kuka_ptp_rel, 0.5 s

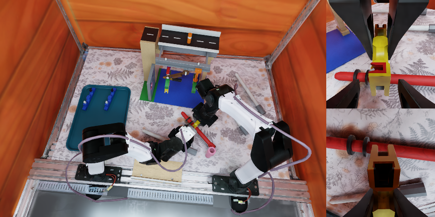R joints 32 94 72 -64 -12 71, 248 -125 102, -6 20 -98, -66 -75 -12, 18. L joints -75 104 37 46 -34 -4, 210 -90 95, 74 -60 -31, -65 -75 -12, 44. Camera -135 19 940, 47 2 -88, 8 -100 2

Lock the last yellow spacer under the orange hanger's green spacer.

R: GRIP(0.0)
L: PTP_REL {A1 0.02, A2 0.01, A3 0.04, A4 0.07, A5 0.25, A6 0.05}
L: GRIP(39.9)
